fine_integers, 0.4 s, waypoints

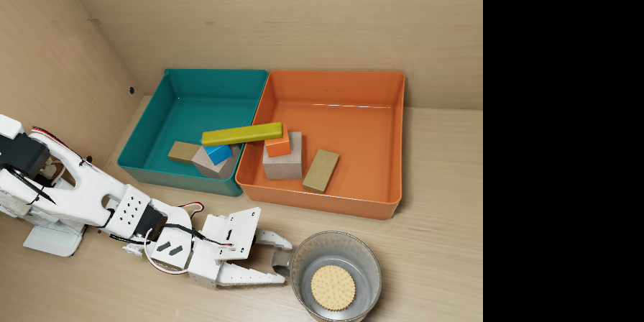R 328 -8 42, 95 -5 -29, -5 -100 1, 30. Camera 403 -91 402, -34 47 -82, 93 26 -24
32795,-848,4204,24990,-512,18448,2972

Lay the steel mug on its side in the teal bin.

32926,-773,4038,25001,-513,18433,0
